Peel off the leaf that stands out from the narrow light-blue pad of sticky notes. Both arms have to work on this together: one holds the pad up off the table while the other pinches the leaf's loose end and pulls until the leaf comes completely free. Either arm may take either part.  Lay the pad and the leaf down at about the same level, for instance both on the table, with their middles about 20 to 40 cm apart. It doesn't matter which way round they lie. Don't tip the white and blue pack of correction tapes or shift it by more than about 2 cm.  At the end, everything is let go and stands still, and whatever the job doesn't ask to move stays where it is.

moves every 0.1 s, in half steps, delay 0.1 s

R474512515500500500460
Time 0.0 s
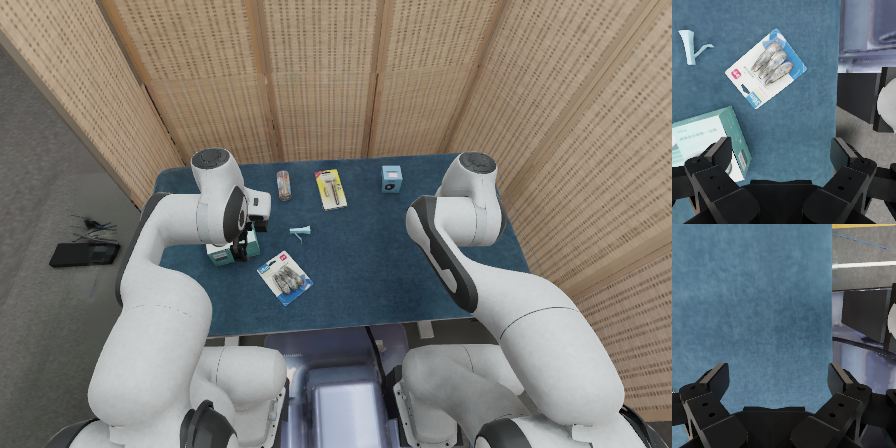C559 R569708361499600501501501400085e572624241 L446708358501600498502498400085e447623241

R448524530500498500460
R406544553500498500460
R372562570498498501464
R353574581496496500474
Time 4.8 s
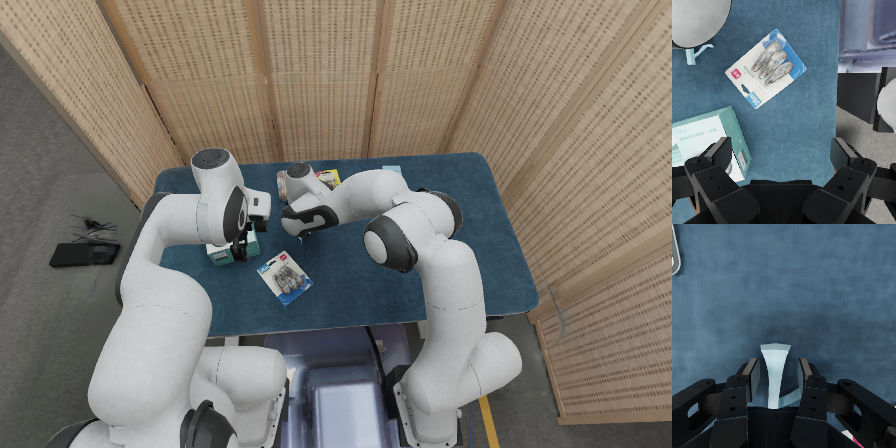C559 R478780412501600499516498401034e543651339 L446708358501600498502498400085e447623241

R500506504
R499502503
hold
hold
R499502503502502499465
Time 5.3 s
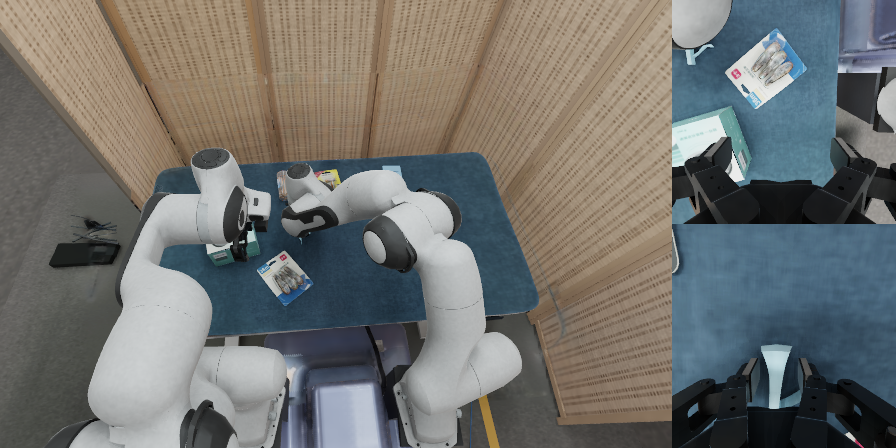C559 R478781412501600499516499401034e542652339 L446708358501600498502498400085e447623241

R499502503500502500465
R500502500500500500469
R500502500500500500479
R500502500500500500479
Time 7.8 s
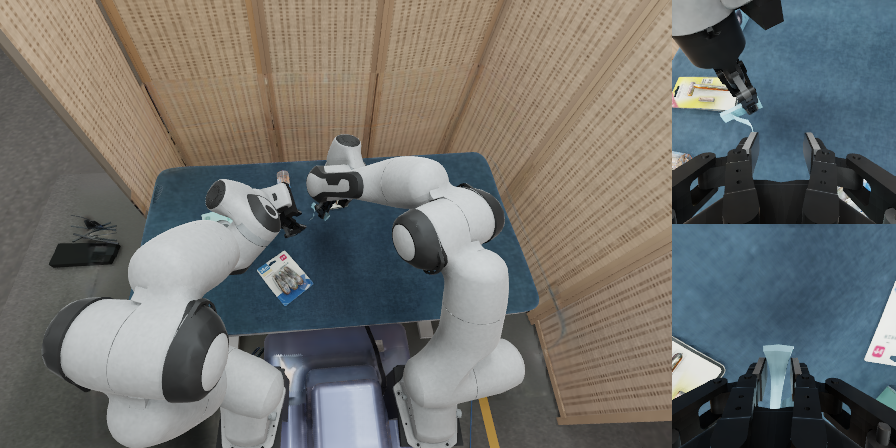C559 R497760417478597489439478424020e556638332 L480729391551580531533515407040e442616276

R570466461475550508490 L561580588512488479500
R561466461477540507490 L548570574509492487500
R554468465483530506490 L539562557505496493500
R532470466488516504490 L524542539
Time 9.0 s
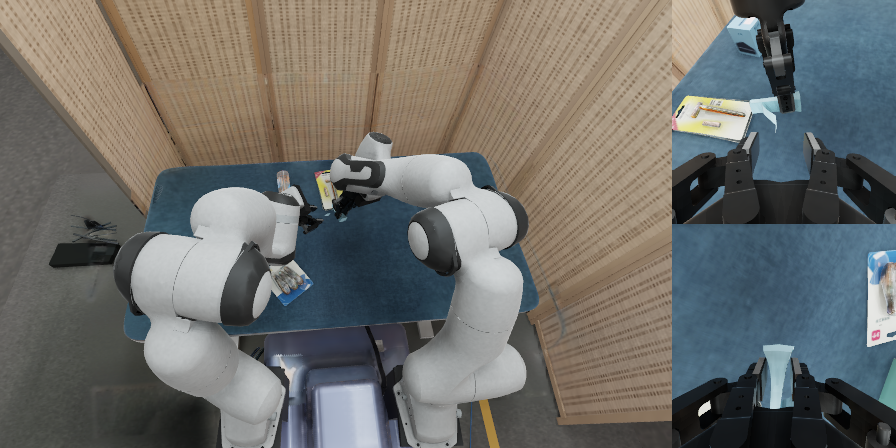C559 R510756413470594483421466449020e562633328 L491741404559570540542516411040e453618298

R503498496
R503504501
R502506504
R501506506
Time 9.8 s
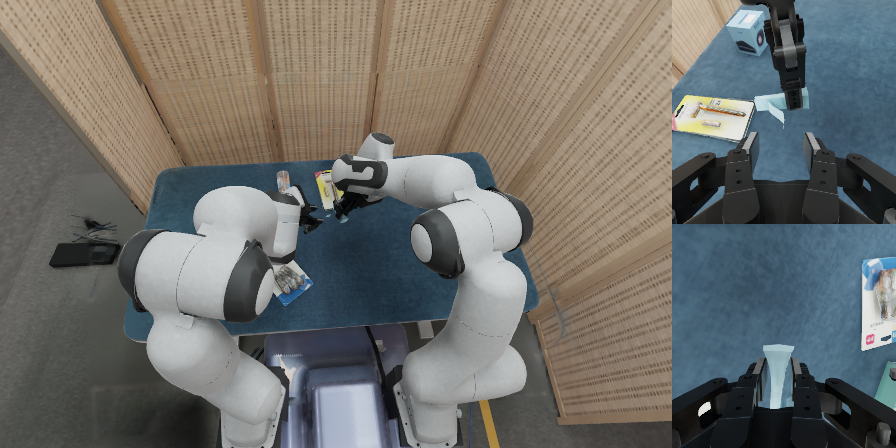C559 R511755412470594483421465449020e563632327 L491742405558571540542516411040e453619299

R496504506
R498504505
R499502507
R497502508
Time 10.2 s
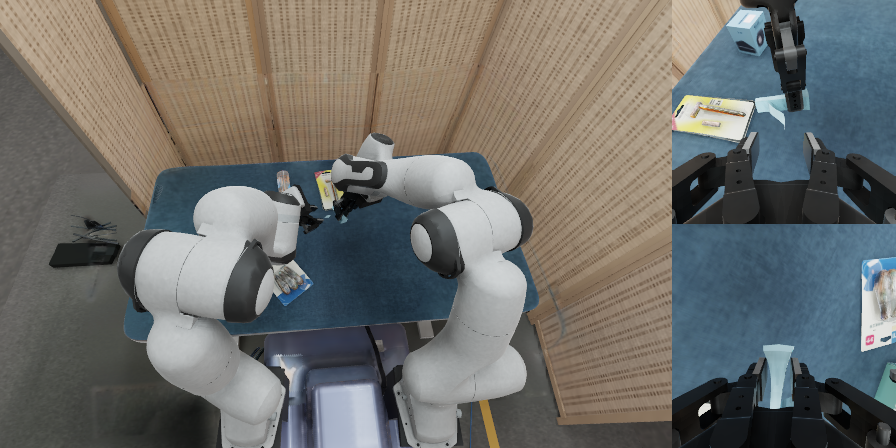C559 R511755411469594483422465449020e563632327 L491742405558571540542516411040e453619299

R499500507
R498500505
hold
hold
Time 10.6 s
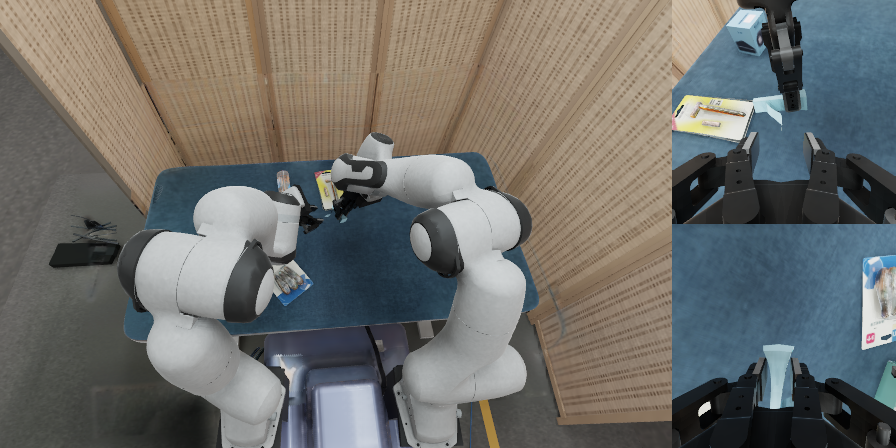C559 R511755412469594483422465449020e562633327 L491742405558571540542516411040e453619299

hold
hold
L513510505499500498490
L526524512499500498490
L536536518500502500493
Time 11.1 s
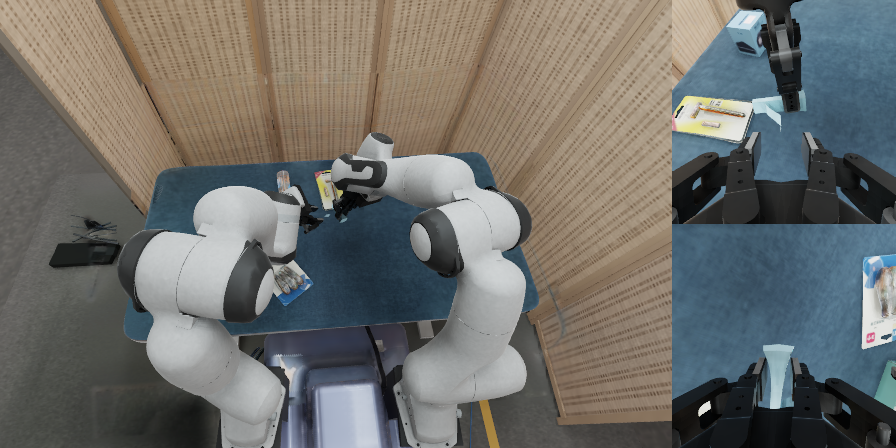C559 R511755412469594483422465449020e562633328 L492742405559570540542516411033e454619300

L539548525
L535552530
L528550531
L518540527
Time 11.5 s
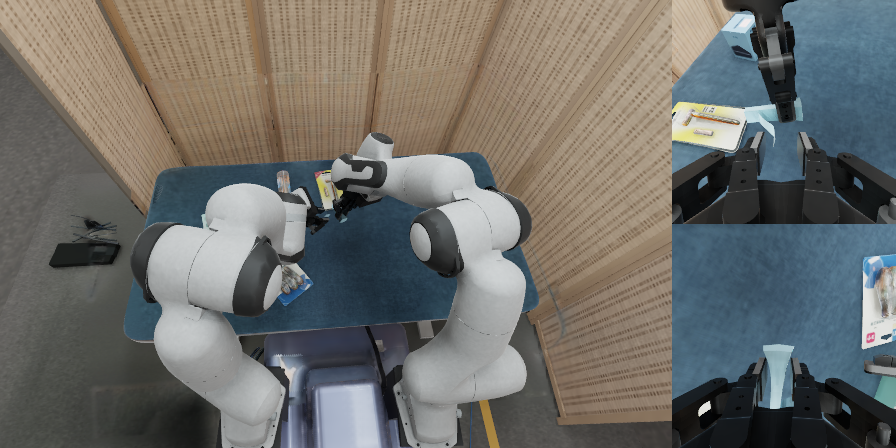C559 R511755412469594483422465449020e562633328 L497745406560569540542516410030e456620303

L511532522
L506522517
L504518513
L504514512
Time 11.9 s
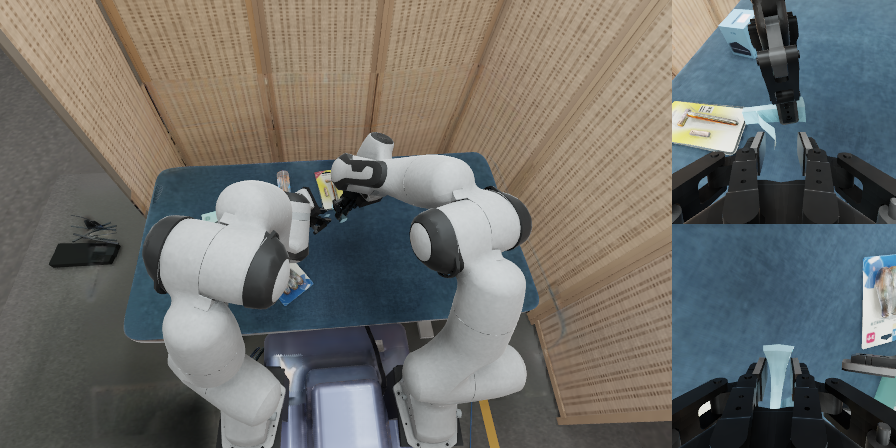C559 R511755412469594483422465449020e562633328 L498748407560570540541516410030e459622306

L505514511
L504514509500500500470
L502512508500500500470
L500508504500500500474
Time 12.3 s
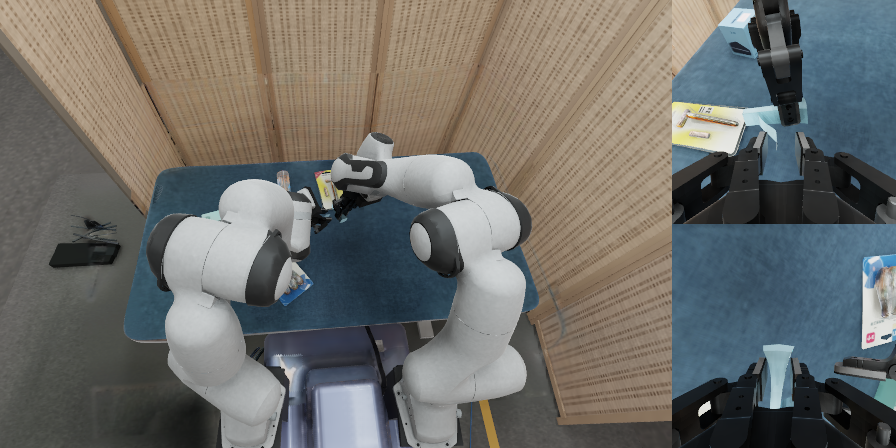C559 R510755412469594483422465449020e562633328 L499749408559570540541516410021e460622308

L497502504500500500484
L496498502500498500494
L497496499
L497496499
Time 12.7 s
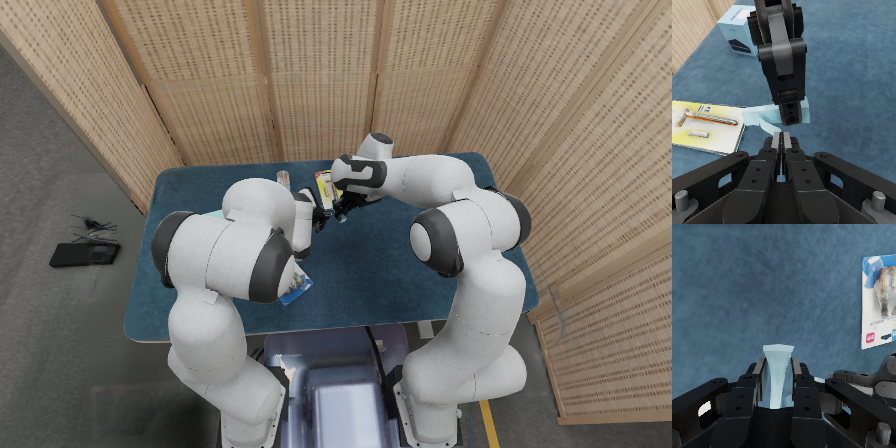C559 R510755412469594483422465449020e562633328 L499751409559570540541516410002e460623309

L497496499
L496496497
L498496496
L499496498
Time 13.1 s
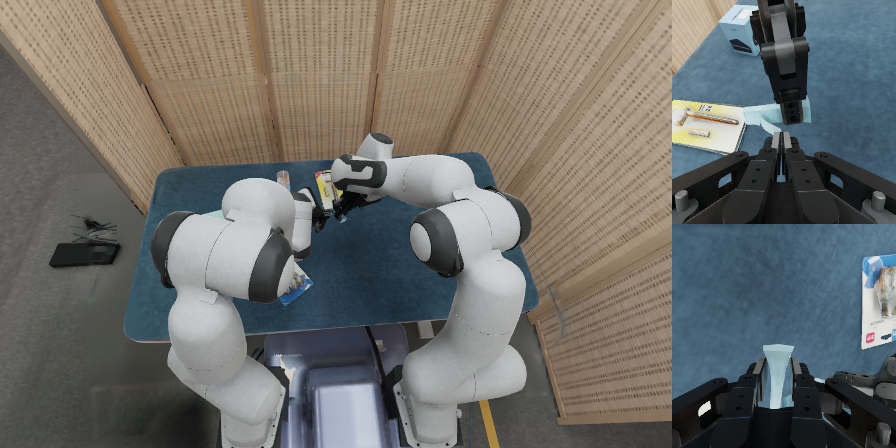C559 R510755412469594483422465449020e562633328 L499750409559570540541516410002e460623309

L501496497
L499496498
L498496496
L498496496
L498496496
L498498496
L498500496
L497502495
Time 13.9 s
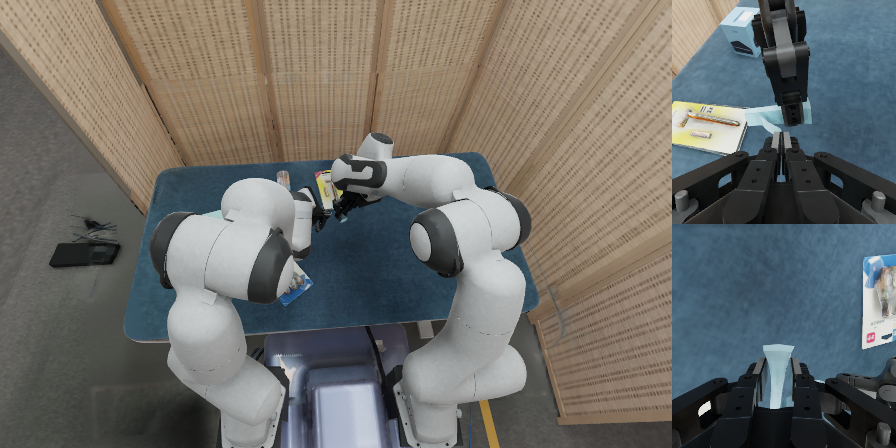C559 R510755412469594483422465449020e562633328 L499750409559570540542516411002e460623309

L499502494
L500502496
hold
hold
hold
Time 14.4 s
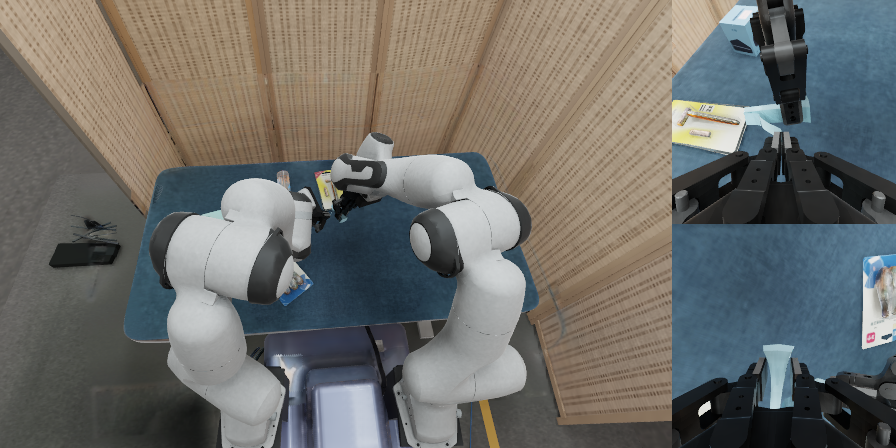C559 R510755412469594483422465449020e562633328 L499750409559570540542516411002e460623308

hold
L495496498
L488494499
L479490497
L470486499
L457480499
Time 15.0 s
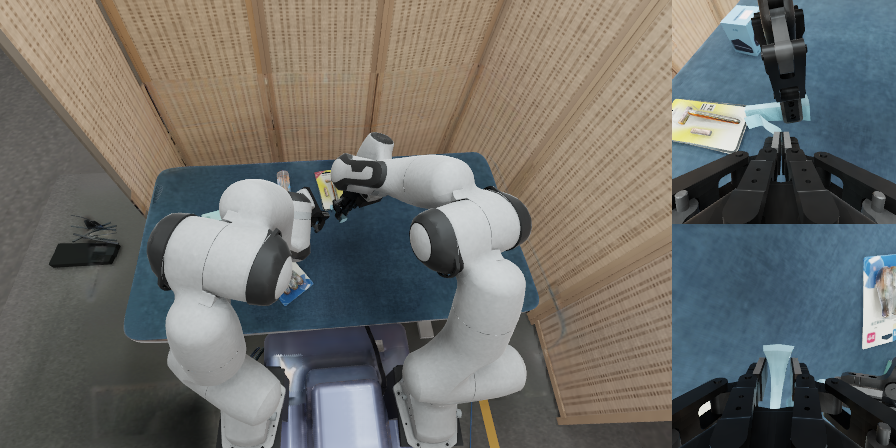C559 R511755412469594483422465449020e562633328 L498749409559570541542516411002e459622308

L447476497
L439470494
L436466492
L446468491498504496499
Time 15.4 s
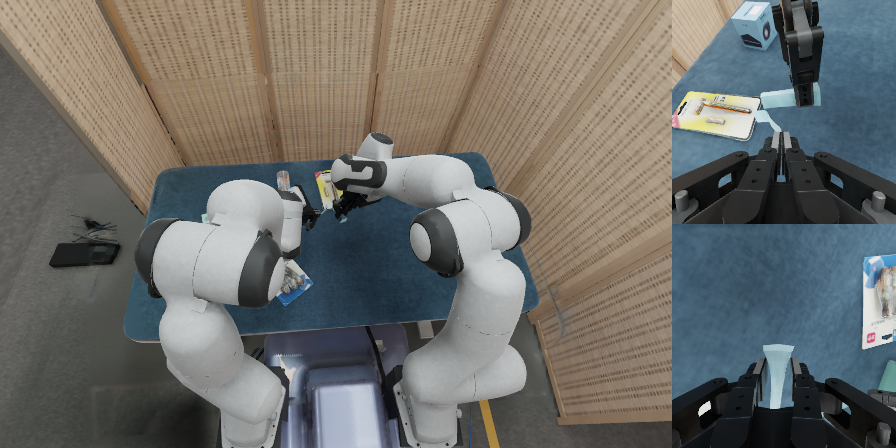C559 R511755412469594483422465449020e562633328 L490747409557571542542518411002e456621305

L457472490497504495499
L477482489497504495499
L491490491496504496499
L500498491496504496499
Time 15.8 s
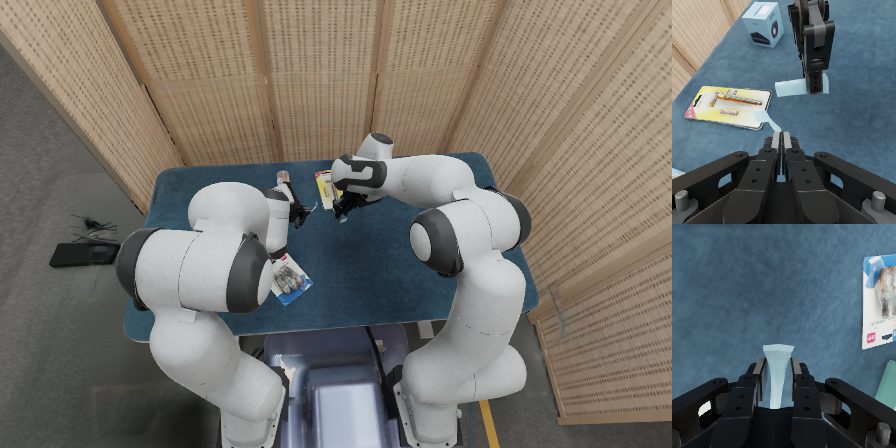C559 R511755412469594483422465449020e562633328 L483743409557571542543519412002e453619301

L504500494496504496499
L504502494496504496499
L504500496496504496499
hold
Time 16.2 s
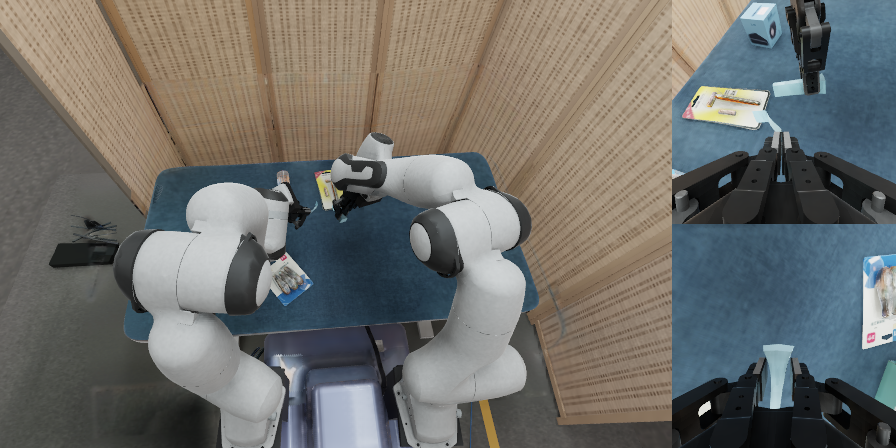C559 R511755412469594483422465449020e562633328 L483742408558570541542518411002e452619301

hold
hold
hold
hold
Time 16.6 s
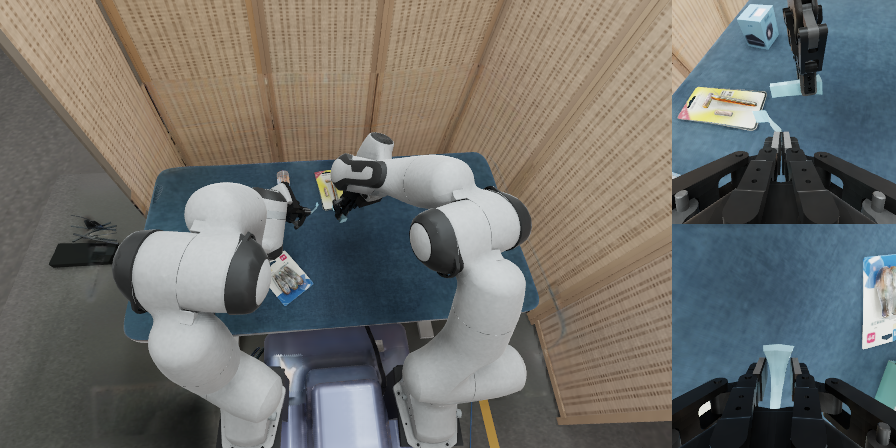C559 R511755412469594483422465449020e562633327 L483742407559570540541516410002e452619301

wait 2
R533502499502500495490 L515504499
R564504498503500492490 L530508498498500496499
R610506497506500486490 L553518494496498493499
R643506496511500481490 L572528491495496489499
